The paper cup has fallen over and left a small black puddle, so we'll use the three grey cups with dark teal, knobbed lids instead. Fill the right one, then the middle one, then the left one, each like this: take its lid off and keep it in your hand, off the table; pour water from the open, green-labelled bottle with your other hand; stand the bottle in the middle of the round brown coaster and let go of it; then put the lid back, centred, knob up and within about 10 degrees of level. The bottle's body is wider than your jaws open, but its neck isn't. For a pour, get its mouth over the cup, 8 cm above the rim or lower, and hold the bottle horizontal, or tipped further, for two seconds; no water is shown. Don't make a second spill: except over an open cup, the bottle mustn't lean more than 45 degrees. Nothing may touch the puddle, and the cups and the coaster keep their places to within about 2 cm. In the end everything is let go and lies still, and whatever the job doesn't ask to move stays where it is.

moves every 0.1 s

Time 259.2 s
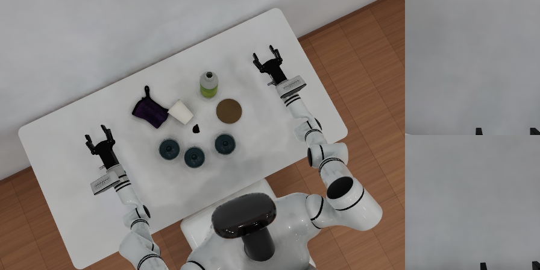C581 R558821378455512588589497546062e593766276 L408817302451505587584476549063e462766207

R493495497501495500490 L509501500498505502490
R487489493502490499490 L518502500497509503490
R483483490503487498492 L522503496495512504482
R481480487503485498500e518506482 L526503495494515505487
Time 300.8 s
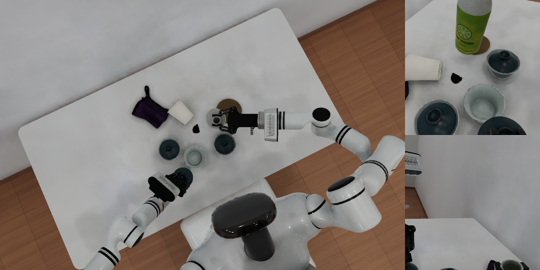C581 R513795309403525505500478598025e629751272 L487822262538579547577500436026e426730185

R521508529489506501490
R513504517493503501490
R514505518494504500490
R516505521492504501490
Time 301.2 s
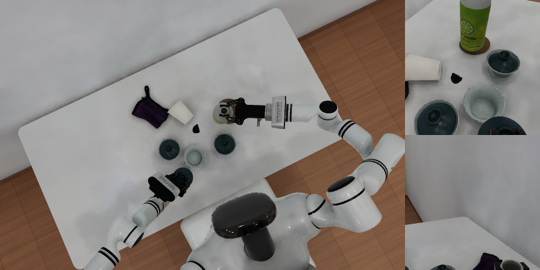C581 R519797317403524508506490599026e629751274 L487822262538579547577500436026e426730185

R518507525493505501490
R513504518495503501490
R509506512496502501490
R506507509497502501490
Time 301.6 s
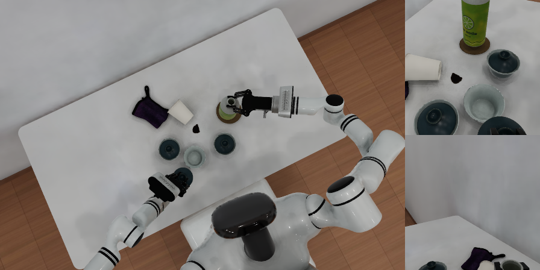C581 R525800324404525511510496599026e627751276 L487822262538579547577500436026e426730185

R505507507497502501490
R504504506
R503503505498501501490
R501504503
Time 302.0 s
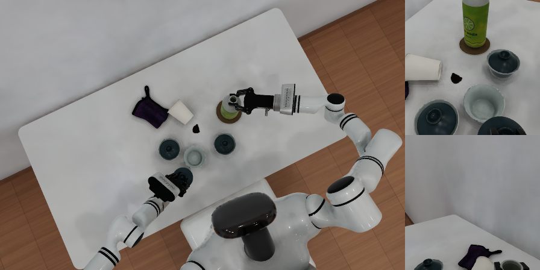C581 R527803326404524512512499599026e625752277 L487822262538579547577500436026e426730185

R500505502
R500505502
R500503501
R500502500
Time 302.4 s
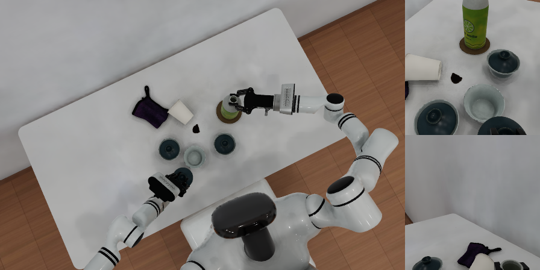C581 R527805327404524512512499599026e623753277 L487822262538579547577500436026e426730185

R499501500
R499501500499500500525
R500501500499500500525
R501501500500500500517
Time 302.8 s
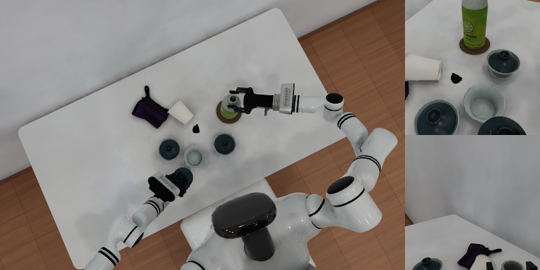C581 R526804327404524512512500599047e623753277 L487822262538579547577500436026e426730185

hold
hold
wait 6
R514497498 L506500511
R529493496 L512499522
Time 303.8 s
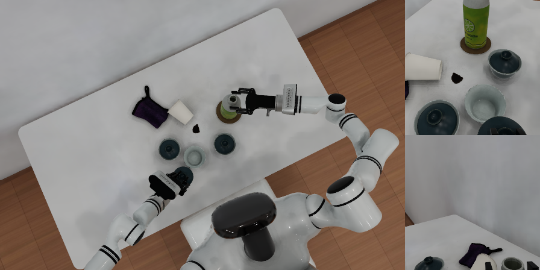C581 R530804326403523511512500599049e624752277 L488822264538580547578500437026e426732187

R524494499 L511498518
R521495499 L512501520
R524493497 L514505527
R525495498 L517501528
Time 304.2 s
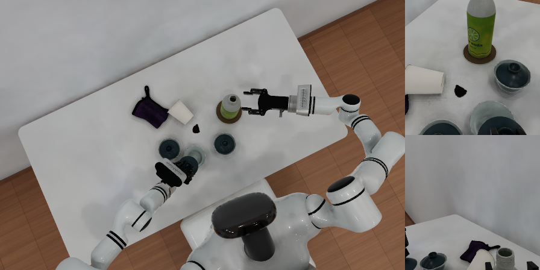C581 R539801325403523511512500599049e629750275 L492823273538580547578500437026e429737195

R513498500 L515508521500500500490
R504499501 L510514517
L510514513
L508510509
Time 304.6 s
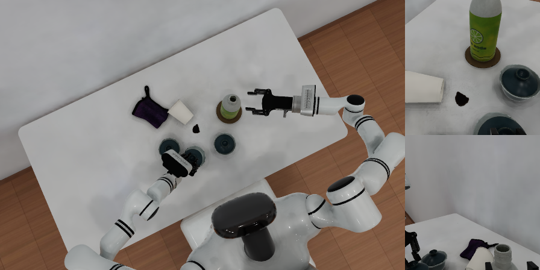C581 R541801325404524512512500599049e630749274 L495828279537580547578500438026e432743202

L505508506
Re500503496 L503509504
Re500503496 L503509502
R499502497 L503507502
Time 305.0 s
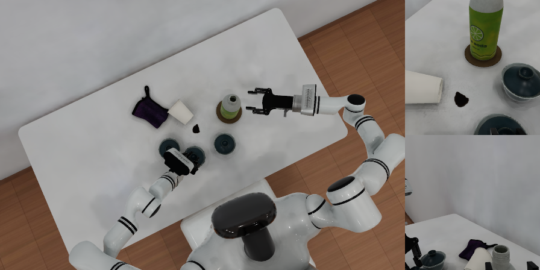C581 R542801325404524512512500599049e630749273 L496832281538580547578500437026e434745203

L502504502
L501504501
L502506501
L502506500
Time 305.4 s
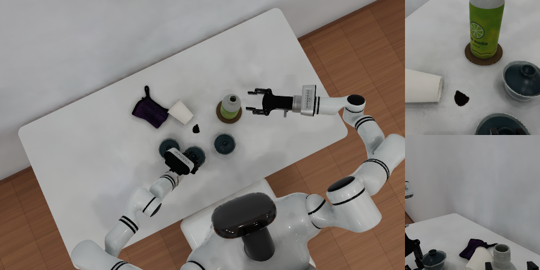C581 R542801325404524512512499599049e630750273 L496834281538580547578500437026e434745203

L502503500
L501502500
L500502500500500500516
L501501500500500500516
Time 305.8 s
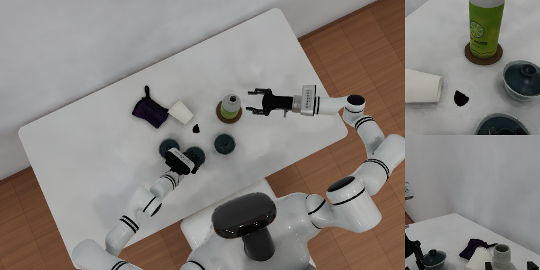C581 R542801325404524512512500599049e630750273 L496834281538580547578500437029e435746204

L501501499500500500512
hold
hold
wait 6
L496490499
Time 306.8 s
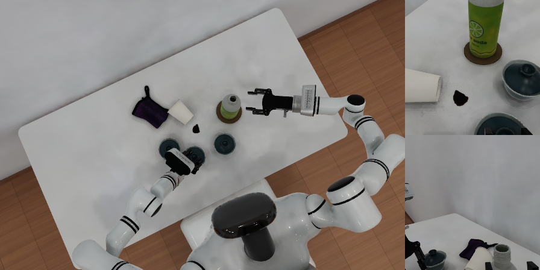C581 R542801325404524512512500599049e630750273 L497834281538580547578500437040e434745203

L493481497
L474476496500496500500
L459475494500493501500
L453485495500492502500
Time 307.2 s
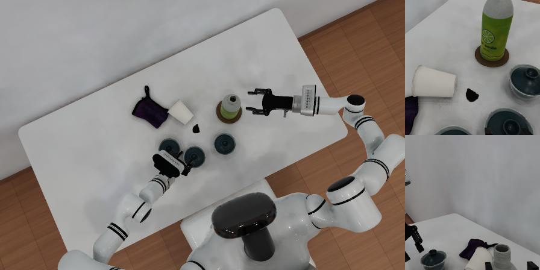C581 R542801325404524512512500599049e630750273 L487825279535580549581500442040e429738198

L461494496499493501500
L469497497499493500500
L474498498500494501500
L484499498500497501500
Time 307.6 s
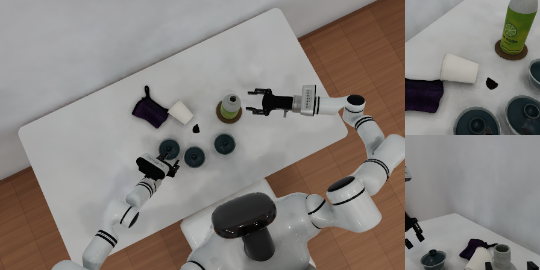C581 R542801325404524512512500599049e630750273 L476823278531580551586500449040e426732194

L488499499500497500500
L487499500500496500500
L486500499500496501500
L488500499500497501500
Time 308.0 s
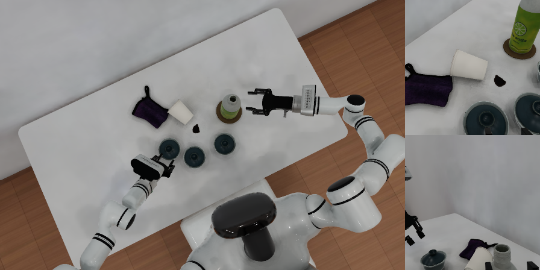C581 R542801325404524512512500599049e630750273 L472823277528580553588500453040e426731192

L491501499
L491500500500497500500
L490500500500497500500
L491500499500498501500
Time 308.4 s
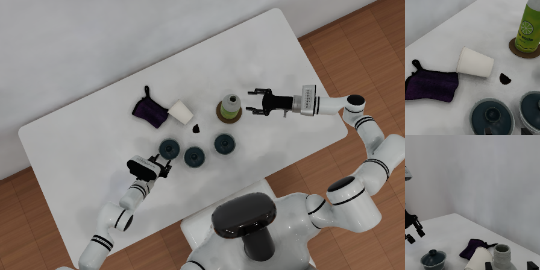C581 R542801325404524512512500599049e630750273 L469823277527580554590500456040e425731190

L493500499
L497500500
hold
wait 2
L503505510
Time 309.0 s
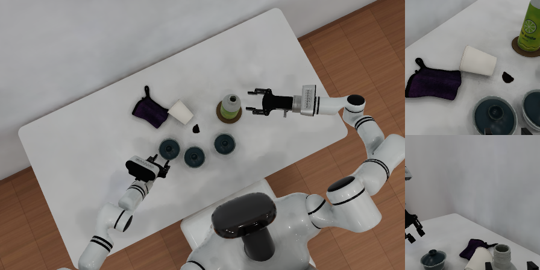C581 R542801325404524512512500599049e630750273 L468823277526580554590500457040e425731190

L508511519
L509507515
L509508512
L505512512
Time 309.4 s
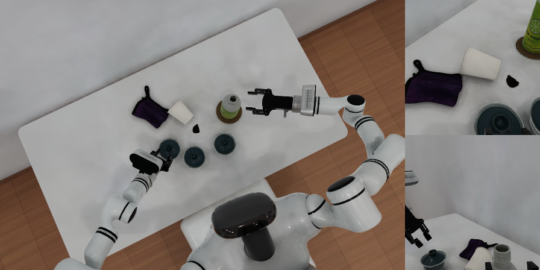C581 R542801325404524512512500599049e630750273 L470828283525581554590500457040e428736195

L508512511
L507508510
L505506508
L504506506
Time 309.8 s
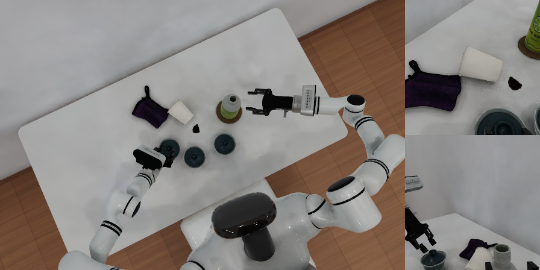C581 R542801325404524512512500599049e630750273 L471832286525581554590500457040e430739199

L504506505
L504505505
L503502504
L503503504
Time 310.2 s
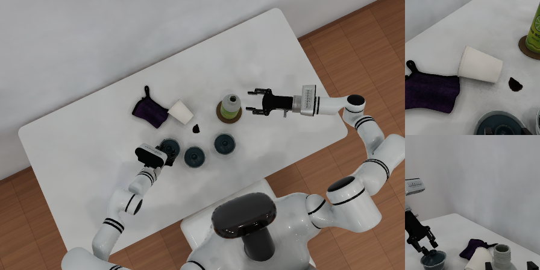C581 R542801325404524512512500599049e630750273 L472833288525581554590500457040e431741200

L502505505
L502504504
L502501502500500499493
L501500501500500499493
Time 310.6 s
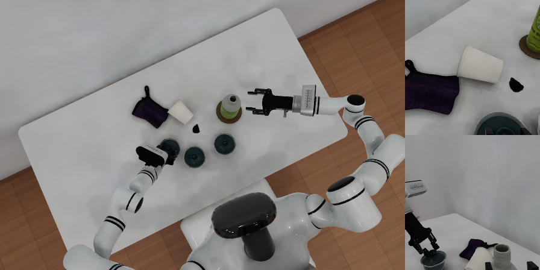C581 R542801325404524512512500599049e630750273 L473835288526580554590499457037e431741202

L500499501500500500486
L499499501500500501486
L500499501501500501486
L501500500500500500486
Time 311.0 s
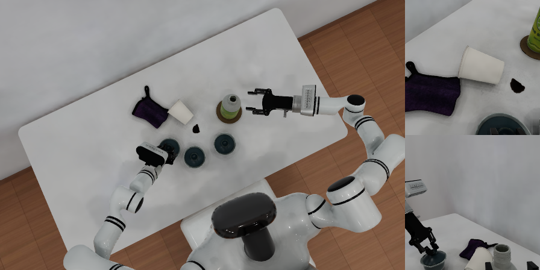C581 R542801325404524512512500599049e630750273 L473834289525580554590500457026e431742201

L501501499500500499493
L499500500500500500493
L498500500500500501493
hold
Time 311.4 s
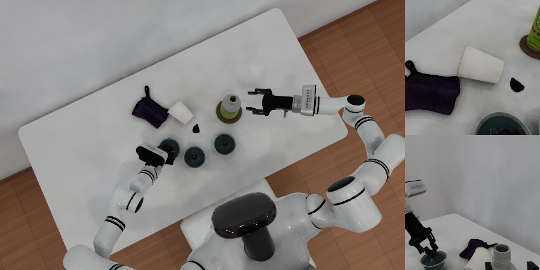C581 R542801325404524512512500599049e630750273 L473835289525580554590500457026e431741201

hold
hold
R486503503 L501491499500500499490
R471507505 L500482499
R475504503 L497486500
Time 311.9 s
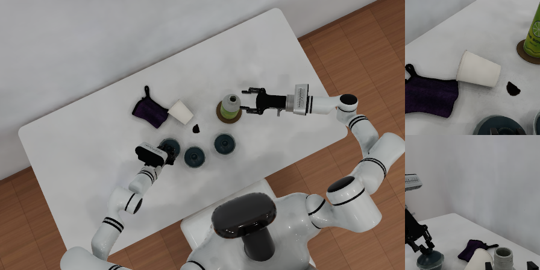C581 R535803326404524512512500599049e627751275 L473831288526580554590499457026e430739200

R481503502 L495482494
R482505503 L495473487
R483505502 L492475487
R488503502 L489486479
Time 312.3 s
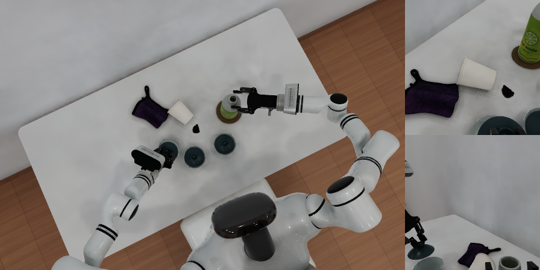C581 R529804327404524512512500599049e624753276 L472821284527580554590499456026e427733196

R492503502 L490492474
R493503501 L489495474
R495503501 L491495480
R497501501 L494497490
